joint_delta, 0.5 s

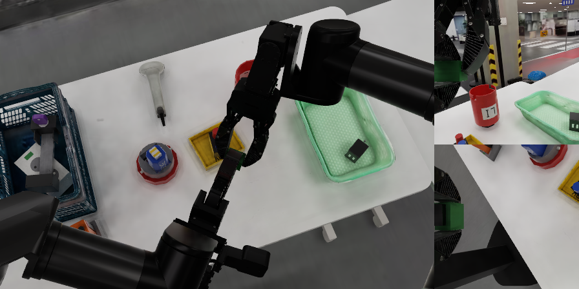R joints -96 -49 107 -84 147 21 -81, 409 -162 304, -39 39 -83, -67 -74 -4, 35. L joints -94 9 -120 -129 46 69 49, 401 -151 300, 70 -64 -32, -20 26 -95, 25. Camera 129 -21 1166, 34 -12 -93, -34 -94 0

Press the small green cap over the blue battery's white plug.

R505504498512494511494522 L500498501498500501500475
